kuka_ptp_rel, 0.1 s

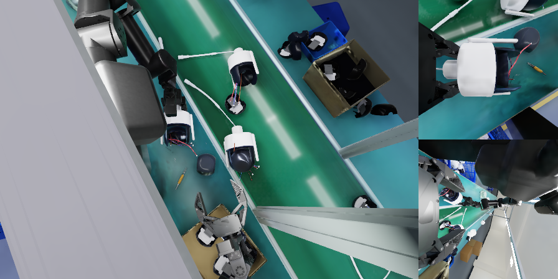R joints -17 -92 65 -113 -44 -57 45, 210 -161 442, -6 99 -12, 97 8 23, 103. L joints -7 71 -69 -124 -14 35 -34, 136 236 55, -5 -21 -98, -98 20 1, 61. Camera 183 -213 1206, 6 23 -97, 97 -26 0

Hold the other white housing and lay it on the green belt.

R: GRIP(102.6)
L: PTP_REL {A1 0.09, A2 -0.59, A3 -0.09, A4 0.23, A5 -0.09, A6 0.55, A7 0.34}
L: GRIP(20.4)
